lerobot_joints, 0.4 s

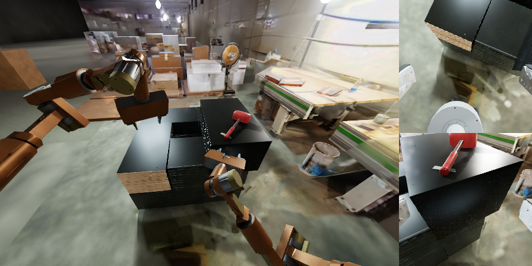R joints 132 -114 -114 -99 -58 94 45, 572 -141 411, 85 -38 -37, -41 -91 0, 84. L joints -13 71 -26 -102 -78 120 -120, 582 213 571, 40 21 -89, 48 -87 1, 84. Base. Camera 116 0 883, 79 0 -61, 0 -100 0
{"right_j1.pos": 132.0, "right_j2.pos": -113.8, "right_j3.pos": -113.9, "right_j4.pos": -99.4, "right_j5.pos": -58.3, "right_j6.pos": 94.5, "right_j7.pos": 44.9, "right_grip.pos": 100, "left_j1.pos": -12.8, "left_j2.pos": 70.6, "left_j3.pos": -26.1, "left_j4.pos": -102.3, "left_j5.pos": -77.6, "left_j6.pos": 120.0, "left_j7.pos": -120.4, "left_grip.pos": 100, "forward.pos": 0.0, "left.pos": 0.0, "turn_left.pos": 0.0}

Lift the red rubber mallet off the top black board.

{"right_j1.pos": 132.0, "right_j2.pos": -113.8, "right_j3.pos": -113.9, "right_j4.pos": -99.4, "right_j5.pos": -58.3, "right_j6.pos": 94.5, "right_j7.pos": 44.9, "right_grip.pos": 100, "left_j1.pos": -12.8, "left_j2.pos": 70.6, "left_j3.pos": -26.1, "left_j4.pos": -102.3, "left_j5.pos": -77.6, "left_j6.pos": 120.0, "left_j7.pos": -120.4, "left_grip.pos": 100, "forward.pos": 19.5, "left.pos": 3.1, "turn_left.pos": -0.5}
